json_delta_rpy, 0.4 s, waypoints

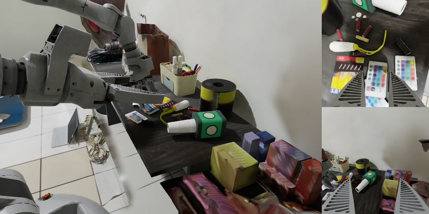R 344 -259 303, 94 0 -34, -1 -100 -2, 119. L 616 76 44, 13 -28 -95, -99 -7 -12, 64. Camera 70 -648 514, 57 67 -48, 76 -65 0

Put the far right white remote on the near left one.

{"left": {"position": {"x": 1.2, "y": 1.4, "z": -17.2}, "rotation": {"roll": 0.2, "pitch": -0.1, "yaw": -0.4}, "grip": 0.56}}
